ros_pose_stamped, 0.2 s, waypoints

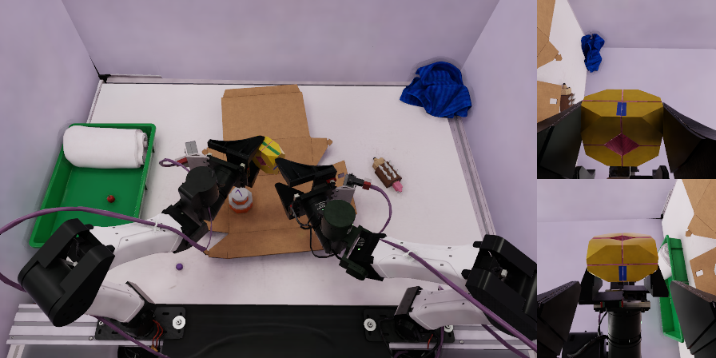R 270 -17 225, 93 37 -3, -3 -1 -100, 92. L 336 41 226, 92 -38 -2, 2 -1 100, 72. Camera -178 9 943, 52 1 -85, 1 -100 0
right_pose: {position: {x: 0.2698, y: -0.0166, z: 0.2253}, orientation: {x: -0.593, y: 0.403, z: -0.389, w: 0.579}}
right_gripper: {position: 0.0924}
left_pose: {position: {x: 0.3364, y: 0.0413, z: 0.2257}, orientation: {x: 0.595, y: 0.395, z: 0.390, w: 0.581}}
left_gripper: {position: 0.0715}

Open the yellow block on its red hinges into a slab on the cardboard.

right_pose: {position: {x: 0.2808, y: -0.0091, z: 0.2284}, orientation: {x: -0.595, y: 0.396, z: -0.374, w: 0.591}}
right_gripper: {position: 0.0934}
left_pose: {position: {x: 0.3364, y: 0.0413, z: 0.2256}, orientation: {x: 0.595, y: 0.395, z: 0.390, w: 0.581}}
left_gripper: {position: 0.0310}
